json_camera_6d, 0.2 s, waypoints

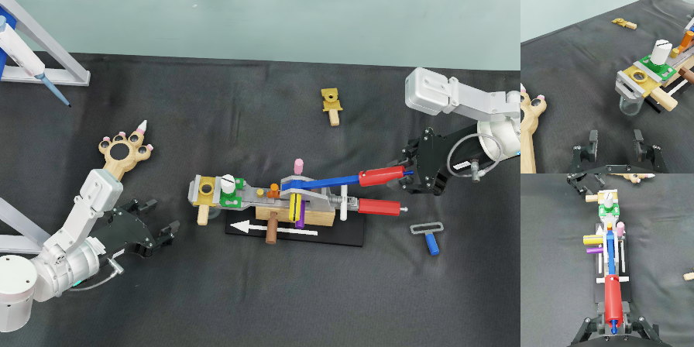R 188 1 874, -66 31 68, 10 -87 49, 20. L -155 69 987, 62 -32 72, 72 60 -35, 44. Camera 955, 0 -45 -89
{"right": {"position": [0.188, 0.001, 0.874], "rotation": [-0.742, -0.390, -0.545, 0.098, -0.868, 0.487], "gripper": 0.020}, "left": {"position": [-0.155, 0.069, 0.987], "rotation": [0.323, -0.728, -0.604, 0.718, 0.605, -0.345], "gripper": 0.044}}

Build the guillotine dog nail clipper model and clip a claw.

{"right": {"position": [0.188, 0.001, 0.874], "rotation": [-0.742, -0.390, -0.545, 0.099, -0.868, 0.486], "gripper": 0.015}, "left": {"position": [-0.171, 0.055, 0.977], "rotation": [0.356, -0.788, -0.502, 0.762, 0.556, -0.333], "gripper": 0.044}}
